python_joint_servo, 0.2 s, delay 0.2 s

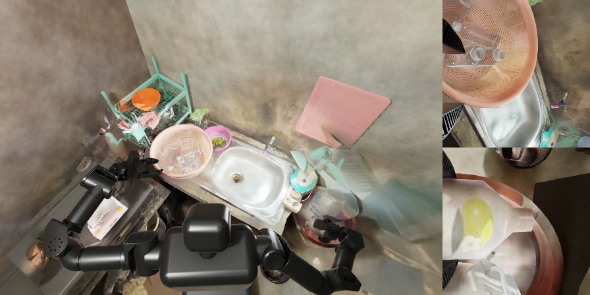R joints 40 -49 -33 -68 21 -22 54, 169 -660 609, 25 6 -97, 88 -43 21, 87. L joints -43 93 -40 -116 68 26 -41, 456 275 971, 41 -71 -57, -87 -49 0, 59. Camera -119 -47 2046, 54 -1 -84, -3 -100 -1
right.servo_j([0.702, -0.861, -0.581, -1.182, 0.373, -0.385, 0.941])
right.gripper.move(0.087)
left.servo_j([-0.751, 1.621, -0.690, -2.021, 1.194, 0.446, -0.715])
left.gripper.move(0.059)

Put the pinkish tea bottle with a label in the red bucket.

right.servo_j([0.234, -0.878, -0.191, -0.656, 0.598, -0.499, 0.605])
right.gripper.move(0.083)
